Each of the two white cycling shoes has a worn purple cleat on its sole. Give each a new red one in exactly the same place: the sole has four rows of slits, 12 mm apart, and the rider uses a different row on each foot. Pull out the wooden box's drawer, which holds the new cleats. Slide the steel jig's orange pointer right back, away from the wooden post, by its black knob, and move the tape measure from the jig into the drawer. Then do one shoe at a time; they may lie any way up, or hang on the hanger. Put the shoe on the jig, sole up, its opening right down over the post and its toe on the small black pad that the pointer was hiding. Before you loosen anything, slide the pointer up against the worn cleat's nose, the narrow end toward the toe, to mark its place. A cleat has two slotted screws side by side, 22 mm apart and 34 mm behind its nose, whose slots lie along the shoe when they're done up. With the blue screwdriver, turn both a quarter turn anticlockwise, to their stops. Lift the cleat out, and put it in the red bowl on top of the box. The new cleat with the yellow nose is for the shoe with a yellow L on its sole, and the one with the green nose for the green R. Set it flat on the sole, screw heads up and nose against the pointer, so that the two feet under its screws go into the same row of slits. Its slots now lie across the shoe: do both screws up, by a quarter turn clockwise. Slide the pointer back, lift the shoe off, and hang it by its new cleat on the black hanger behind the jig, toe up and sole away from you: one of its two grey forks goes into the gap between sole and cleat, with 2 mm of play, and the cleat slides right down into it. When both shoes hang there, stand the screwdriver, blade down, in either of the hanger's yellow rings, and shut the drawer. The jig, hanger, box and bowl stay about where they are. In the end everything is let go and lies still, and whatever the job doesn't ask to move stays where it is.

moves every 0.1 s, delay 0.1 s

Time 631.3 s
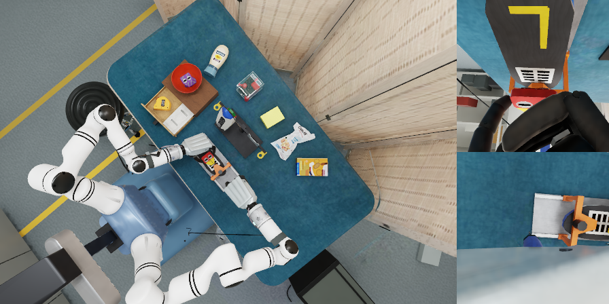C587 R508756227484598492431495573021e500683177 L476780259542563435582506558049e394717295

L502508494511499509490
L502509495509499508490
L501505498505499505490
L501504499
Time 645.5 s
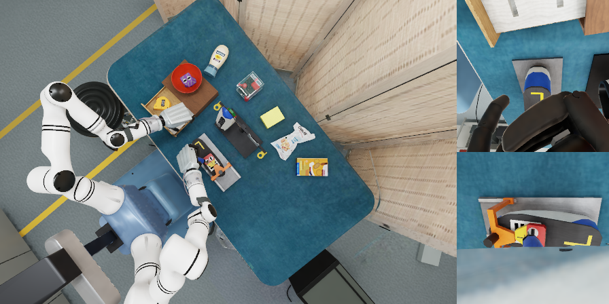C587 R467765256520597485443524578021e476655195 L452773293521586454585507552056e372688306

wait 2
R502497501502501505490
R503496501504502509490
R507496501505503509490
R506497501505503510490
R510497499506502513490
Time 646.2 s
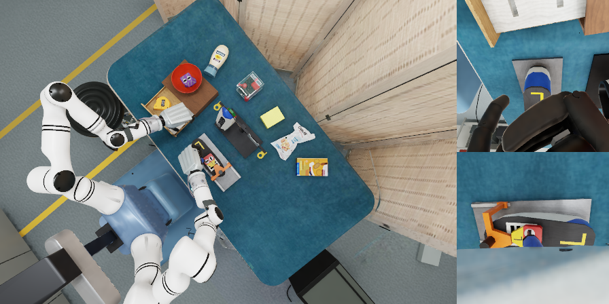C587 R468764256508599489443513581021e481658192 L452773293521586454585507552056e372688306

R514497497506501516490
R516499495506500515490
R514500496505499513490
R508502498503499507490
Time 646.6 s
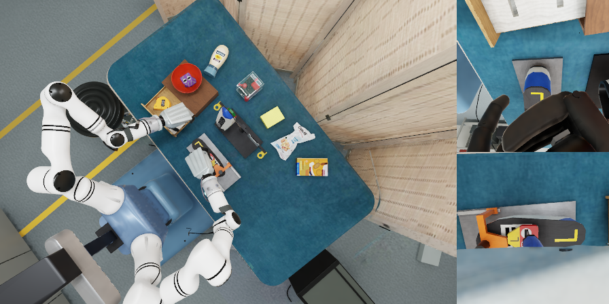C587 R473762255486599498444494582021e490666187 L452773293521586454585507552056e372688306

R506502499502500504490
R503502498502500505490
R503503499501500503490
R501504499
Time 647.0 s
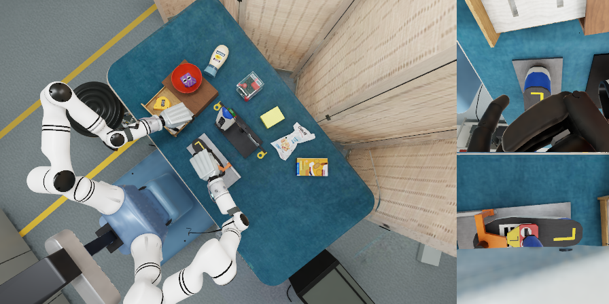C587 R475762254479598501444487582021e493671185 L452773293521586454585507552056e372688306

R499503499
R499503499
R500504499
R500505499
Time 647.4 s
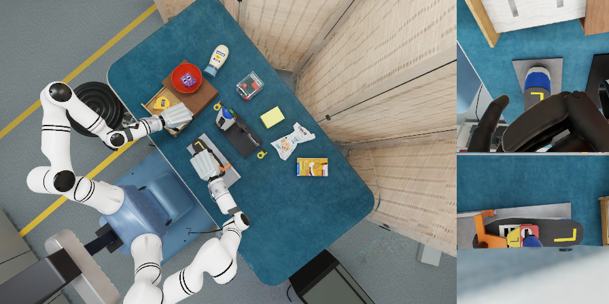C587 R475763254478598501444487582021e493672185 L452773293521586454585507552056e372688306

R500505499
R500505499
R500505500
R500505500
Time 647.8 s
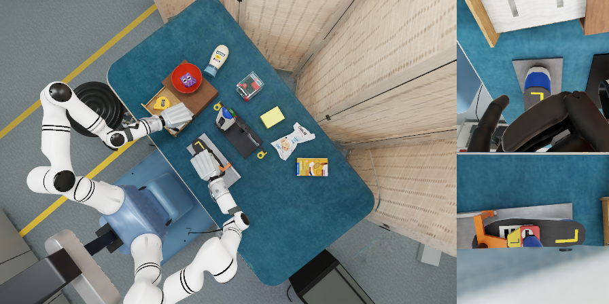C587 R475765254478598501444487582021e493673185 L452773293521586454585507552056e372688306

R500504500
hold
hold
hold
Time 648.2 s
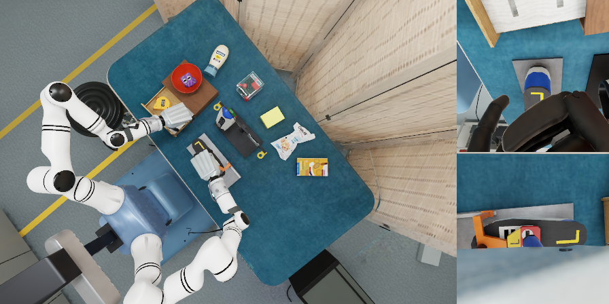C587 R475766254478598501444487582021e494674185 L452773293521586454585507552056e372688306

R500500500500508500490
R500500500500516500490
R498501498499519502490
R497501497499519502490
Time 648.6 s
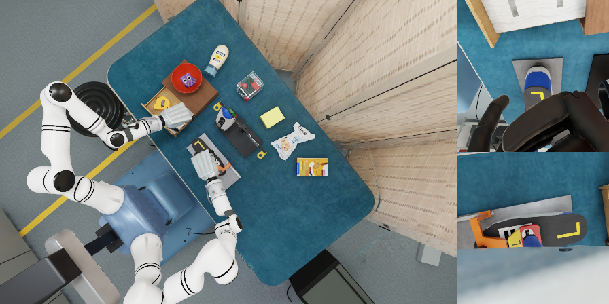C587 R476766255480598505456486589021e494673184 L452773293521586454585507552056e372688306

R497500497499520502490
R497500497499520502490
R496501498499519503490
R494501499499519503490
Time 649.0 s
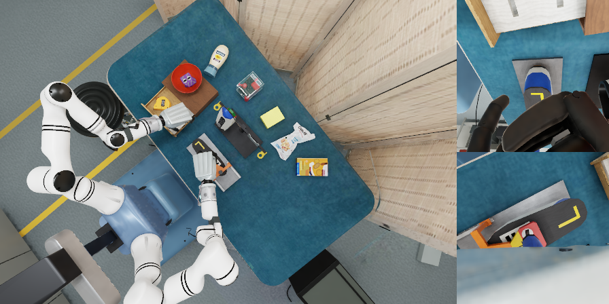C587 R476765255483598510482487597021e494673184 L452773293521586454585507552057e372688306

R494501499500519502490
R494501499500518502490
R494501499500518502490
R495500500500519501490
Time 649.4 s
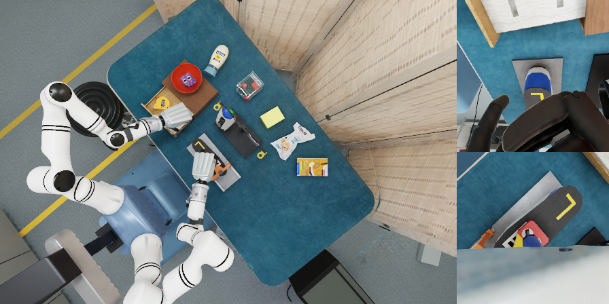C587 R476766255485598515510486599021e491678191 L452773293521586454585507552057e372688306

R495500500500519501490
R495501500500518501490
R496501501499518502490
R498500502498519503490
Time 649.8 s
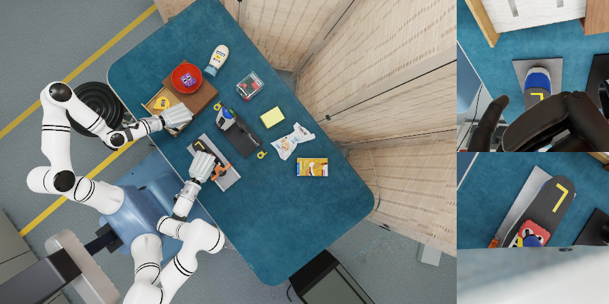C587 R476766254489598518536487592021e484685200 L452773293521586454585507552057e372688306

R498500502498519503490
R498500503499518502490
R499500503499518501490
R499500502499519501490
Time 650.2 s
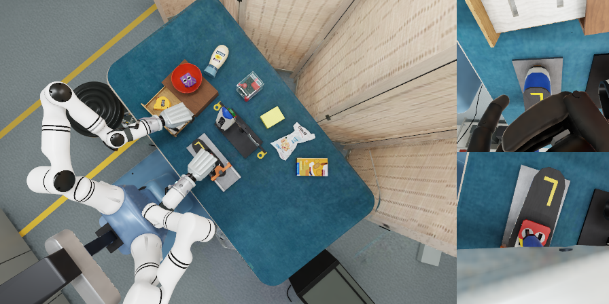C587 R476766255491598518560491579021e477689205 L452773293521586454585507552057e372688306

R498500502500519500490
R498500502500519499490
R498500501500519499490
R497500501501519499490
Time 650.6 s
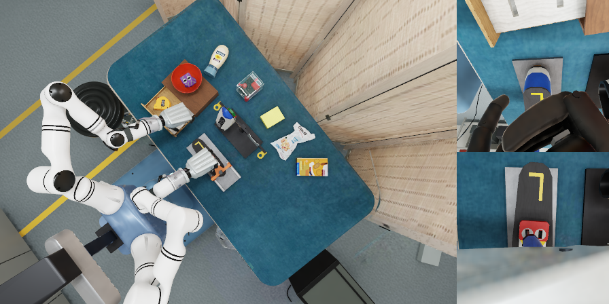C587 R476766255497598518579491560021e467693211 L452773293521586454585507552057e372688306

R497500500502519498490e464503512
R497500499502519497490e461502511
R498500500501511498490
R499500500501504499490
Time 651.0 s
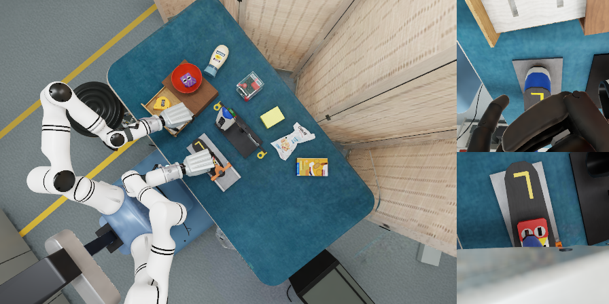C587 R475766255504598520591488539021e456695215 L452773293521586454585507552057e372688306

hold
hold
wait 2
R501499501500493501490
R502498502499486502490
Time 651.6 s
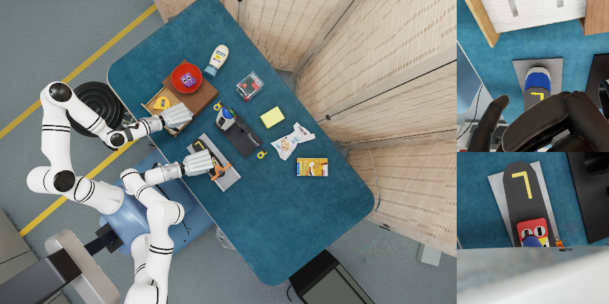C587 R475766255505598520592487538021e454695215 L452773293521586454585507552057e372688306

R501492501500490500490
R500485499501497498490e499482501
R514485500502498500490e510476497
R529487502502496502490
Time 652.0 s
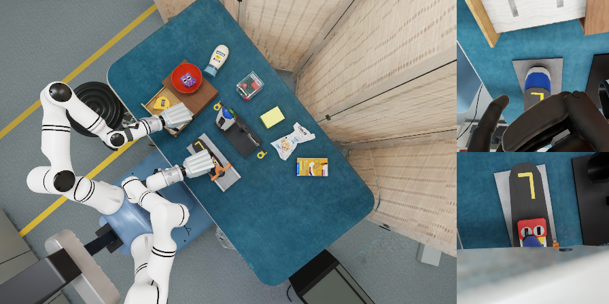C587 R476763255502598521587488547021e460690214 L452773293521586454585507552057e372688306

R538488501501496502490
R537489501502496503490
R536490501502496503490
R537491501502497503490
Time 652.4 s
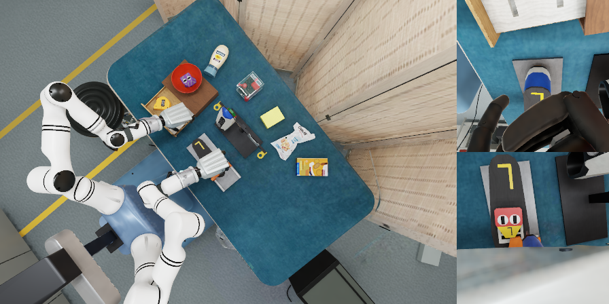C587 R490759255497597524585490551021e472682208 L452773293521586454585507552057e372688306

R537492502503497503490
R538493501503497503490
R537494501503496503490
R537495502504496504490
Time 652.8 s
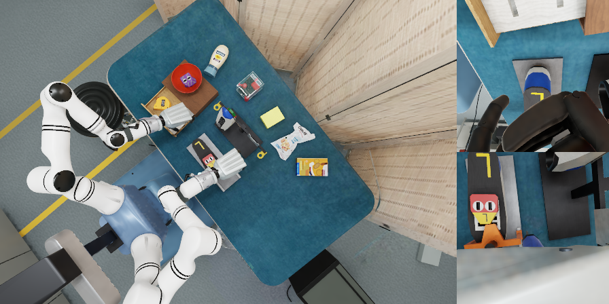C587 R504756255492596528583491554021e484676197 L452773293521586454585507552057e372688306

R537497502504497504490
R538498502503497504490
R539497502503497504490
R540497502504497503490
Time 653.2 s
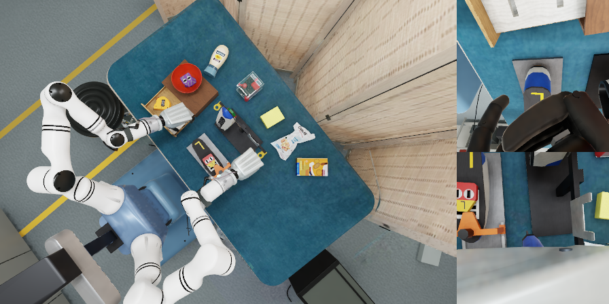C587 R518755256484593532581494558021e493673186 L452773293521586454585507552057e372688306

R536497502504497503490
R523499500502498502490
R519500500502496502490
R517502501503495502490
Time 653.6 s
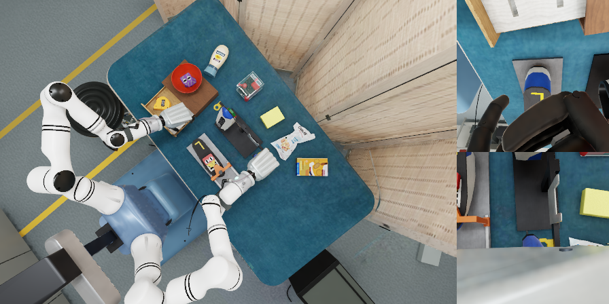C587 R530755257479591536579494561021e498673177 L452773293521586454585507552057e372688306

R519501499502496501490
R514501499501497501490e503500491
R511500500501497501490
R510500499501497500490
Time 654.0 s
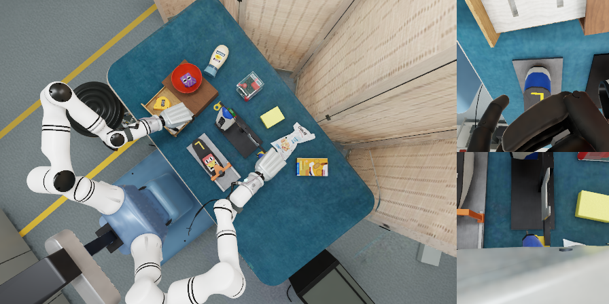C587 R536756257475589537576494565021e500674172 L452773293521586454585507552057e372688306

R509500499
R508500500501498500490
R508500501
R507501500501498501490
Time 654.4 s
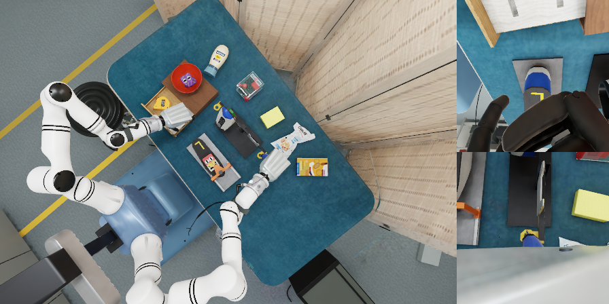C587 R540756257474589538574493567021e501676170 L452773293521586454585507552057e372688306

R503501500
hold
hold
hold
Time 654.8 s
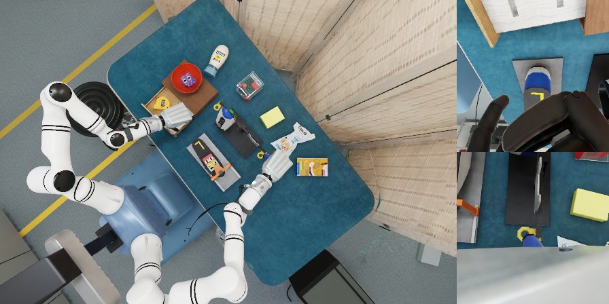C587 R541756257473588538574493567021e501676169 L452773293521586454585507552057e372688306

R494499503496499493490
R489499505493499486490
R482500508492499484490
R482502507491499484490
R487504505493500488490
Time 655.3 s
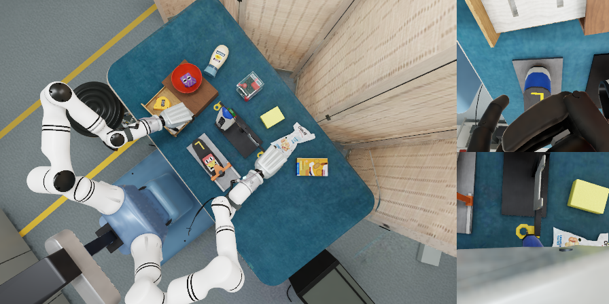C587 R538755259490595529571486569021e499676177 L452773293521586454585507552057e372688306

R490506504496500492490
R496509500498500496490
R498509500
R500511499
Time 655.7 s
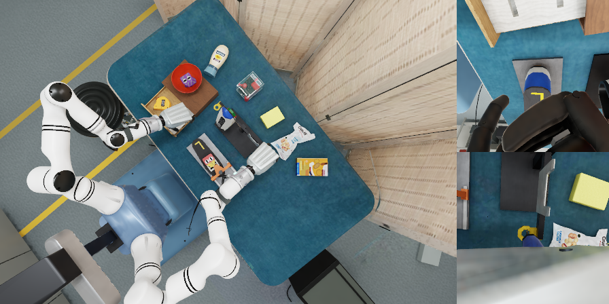C587 R535758260499597524570483570021e496679184 L452773293521586454585507552057e372688306

R501513499
R500516499
R500515500
R500513499
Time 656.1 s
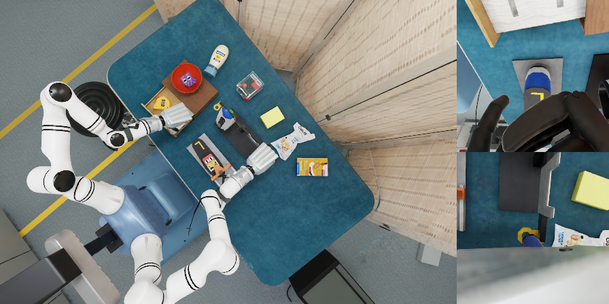C587 R535763260499597524570483570021e496683185 L452773293521586454585507552057e372688306

R500510499
R501509499
R500508500
R500508499
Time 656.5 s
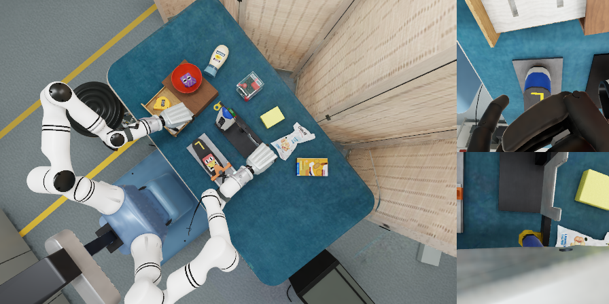C587 R535767260499597524570483570021e496686185 L452773293521586454585507552057e372688306

R500508499
R500507499
R500504500
hold
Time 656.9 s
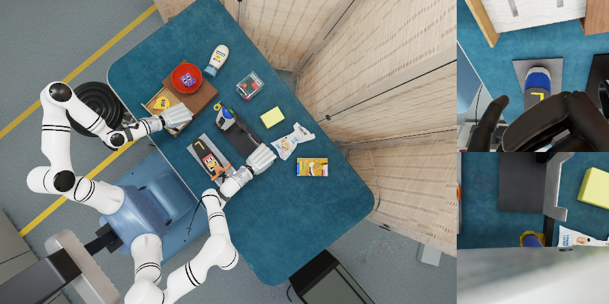C587 R535769260500597524570483570021e495688186 L452773293521586454585507552057e372688306

hold
hold
R500500500500500500529 L500500500500500500535
R500500499500500500529 L500500500500500500535
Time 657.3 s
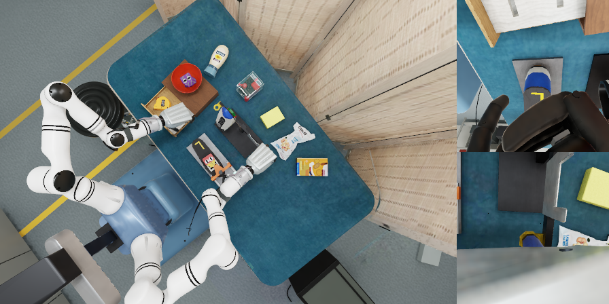C587 R535769260500597524570483570021e496688186 L452773293521586454585507552065e374689306

R498486495500499500521 L509499490506498503518
R496472491500499501506 L518499479512495506505
R500474494 L515499477507498504500
R488484493501500503500 L512499482507498503500
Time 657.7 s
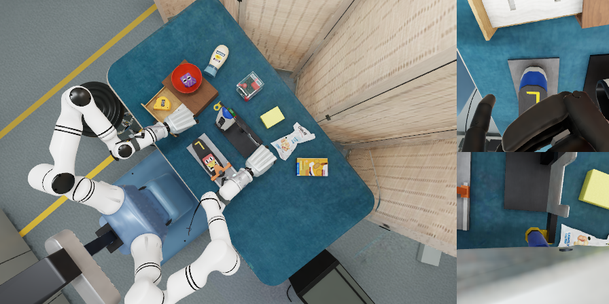C587 R534764258499597524569484571037e497683183 L456773289518591463583506556089e387694304

R472491488500498507500 L513499485510496504500
R470491489500497507500 L516499479509497504500
R473497489502498507500 L514499483509496504500
R470504487503498508500 L515499482510496504500
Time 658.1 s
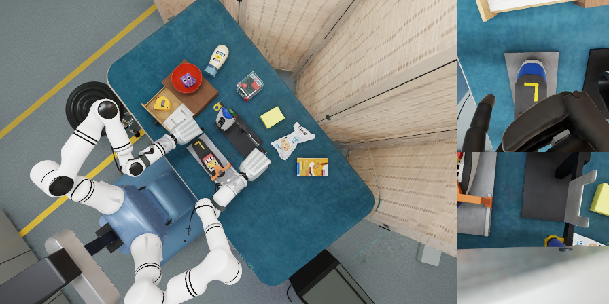C587 R525760254490596524568489572037e497677180 L461773282515596476580503560089e404700295

R469509486502498507500 L516499481510496504500
R471511488502498507500 L509500489505498503500
R470515488503498507500 L503500496
R469518487503498507500 L500499501
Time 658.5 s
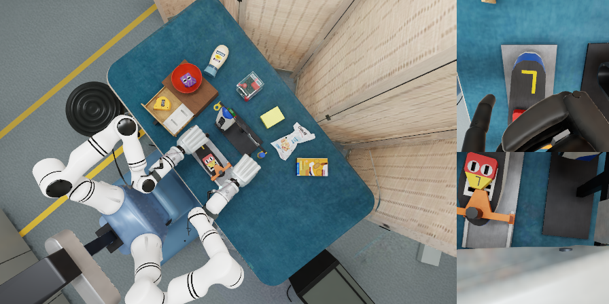C587 R513764250480594528568493573037e499679177 L466772276511598486578500563089e416704284

R468519487501498506500
R468519488501499506500
R468518490501499506500
R480512492500499504500 Le504494498
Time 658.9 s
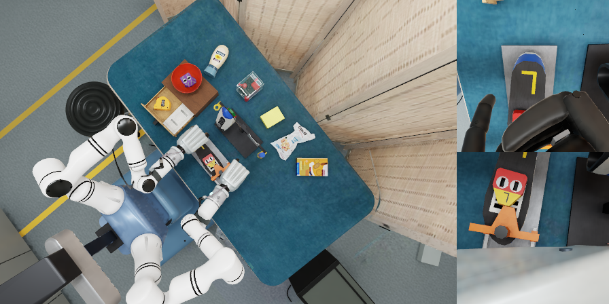C587 R501771245471591531567496574037e500687177 L466772276511598486578500563089e417704284

R485511494500499503500 Le504494498
R486511495501500503500
R483513494500499503500
R487510495500499503500e497508505
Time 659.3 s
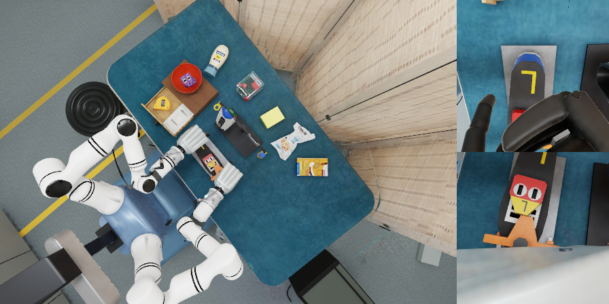C587 R494776243467589531566499575037e500692177 L466772276511598486578500563089e417703284

R491507497
R496506498
R498507500
R500508500
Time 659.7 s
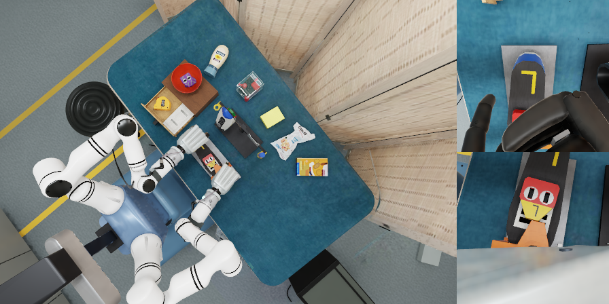C587 R491779242464588531565500576037e499695178 L466772276511598486578500563089e417703284

R500507500 Le504494497
R500507500 Le504494497
R500507500
R500505499
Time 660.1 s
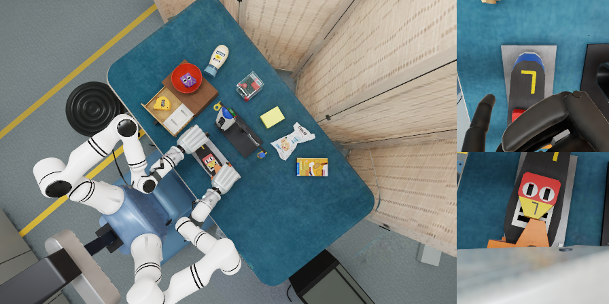C587 R491782242465588531566500576037e498697179 L466772276511598486578500563090e418701283

hold
hold
hold
hold
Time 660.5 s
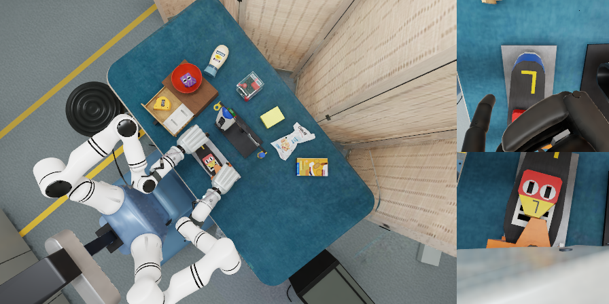C587 R491783242465588531565500576037e498698179 L466772276511598486578500563090e418701283

hold
R500500500500500500460
R500500500500500500460
R500500500500500500486
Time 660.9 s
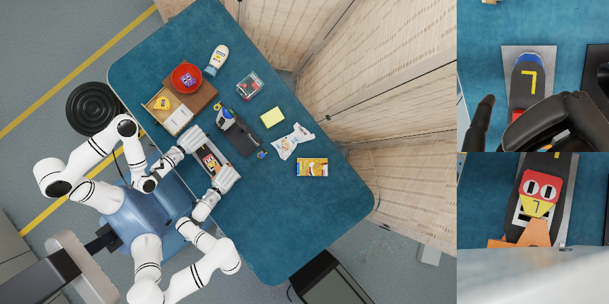C587 R491783242464588531565500576018e498698178 L466772276511598486578500563090e418701283

R500499500500500500486
R500499500500500500486
R506500494
R512500487
R516500482
R516500481
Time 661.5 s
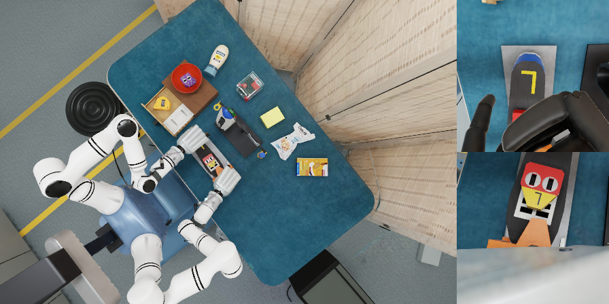C587 R493783239464588531565500576018e500697175 L466772276511598486578500563090e418701283

R515499483
R513499485
R511500488
R506500493
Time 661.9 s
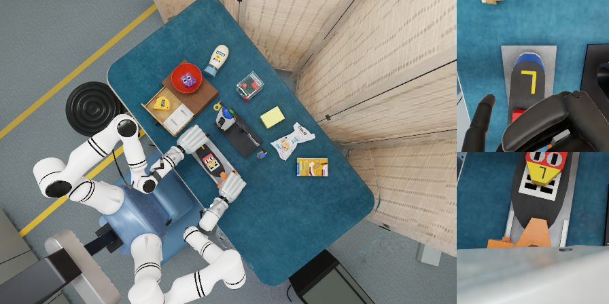C587 R498783233464588531565500576018e502695169 L466772276511598486578500563090e418701283

R505499494
R506499494
R506500493
R506500494
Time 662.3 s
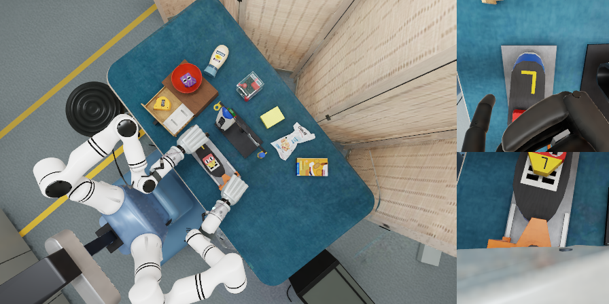C587 R500783230464588531565500576018e503694167 L466772276511598486578500563090e418701283

R506499494
R506499494
R504500496
R502500498
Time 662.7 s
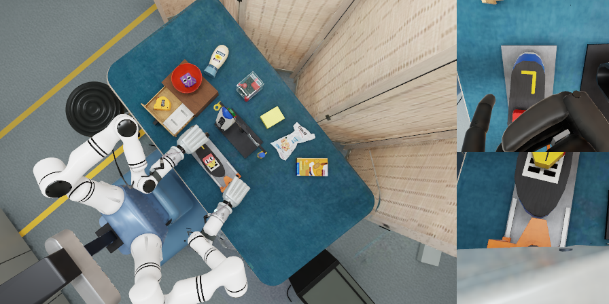C587 R502783228464588531565500576018e503693165 L466772276511598486578500563090e418701283

hold
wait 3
R501499499500500500540
R501499499500500500540
R501486498502499498540 L506508489500501500500
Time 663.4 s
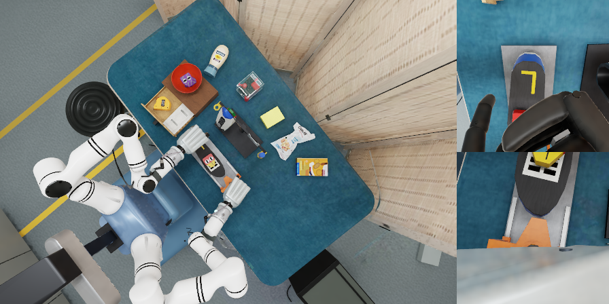C587 R502783228464588531565500576032e503692164 L466772276511598486578500563090e419701283

R498474498503497497540 L513515478500503500500
R500470498504496497539 L515516473500504500500
R500474495506493495522 L515516474500503500500
R499478492508491493509 L515517475500503500500
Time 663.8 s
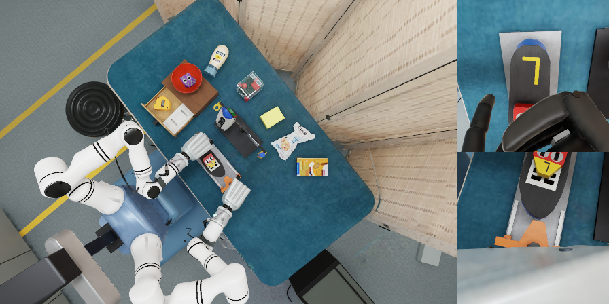C587 R502774227467588533561493579085e504688161 L470777269510598486580500561090e422705277

R499483490507493494500 L513516477500503500500
R500483491507493494500 L508516486
R500482493507492494500 L504516493
R501485493506493494500 L502514497
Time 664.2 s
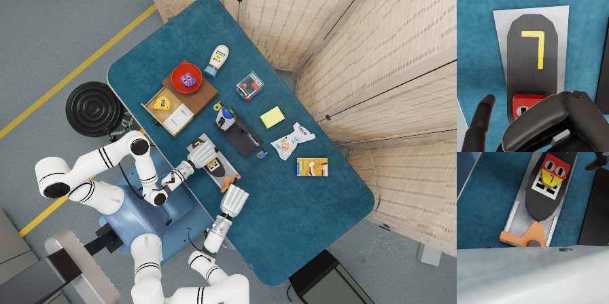C587 R501766224470587539550480584089e505686153 L474784261510598486581500558090e425710269

R502490494504496496500 L501510497e503500494
R501496497 L500509498e503499494
L500509499
L499509500
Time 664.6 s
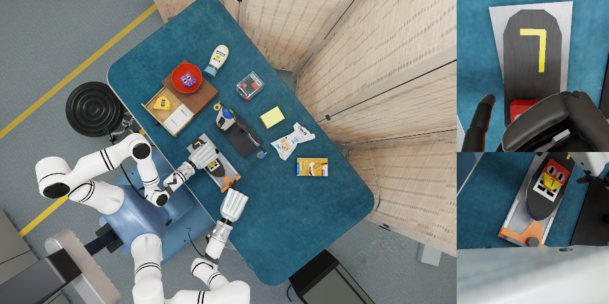C587 R501763223472587541545474585089e504685149 L475788261510598486581500558090e425711267

L499508499
L500508500
L500508500
L500506500e503498496
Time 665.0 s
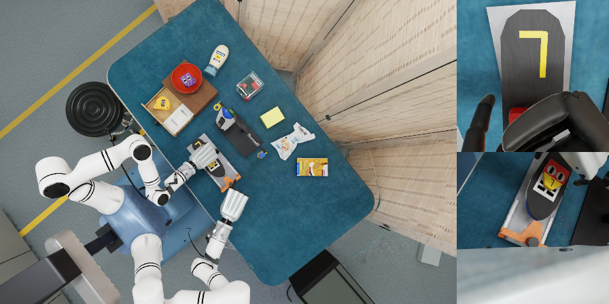C587 R501763223472587541545474585089e504685149 L475791261510599486581500558090e425712266

L500504499e503496497
L500501500
hold
hold
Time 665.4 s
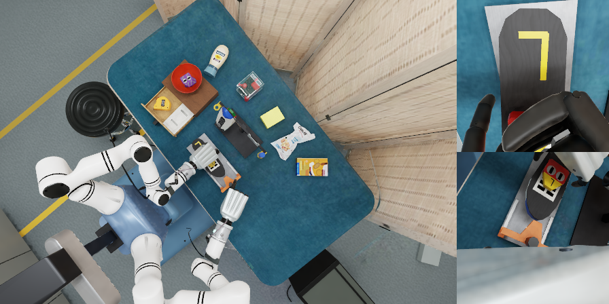C587 R501763223472587542545473585089e504685149 L475792260510598486581500558090e426712265

hold
L500500500500501500460
L500500500500501500460
L500500500500500500460
L500500500500500499460
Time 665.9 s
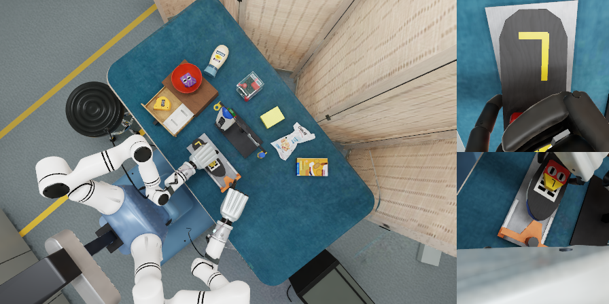C587 R501763223472587542545473585089e504685149 L475792260510599486582500558068e426712265

L500500500500500500460
L500500500500500500460
R492488498505495495500 L501490502500496500490
R484476495510489491500 L502481505500492500490
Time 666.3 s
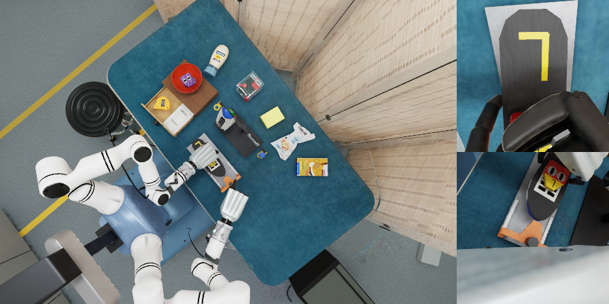C587 R501761223473587542543472586089e504686148 L475792260510599486581500558068e426712265

R481472492511488490500 L502474504500494499490
R483473491511489490500 L501473502
R482473493511488490500 L501473501
R483474493511488490500 L501473501
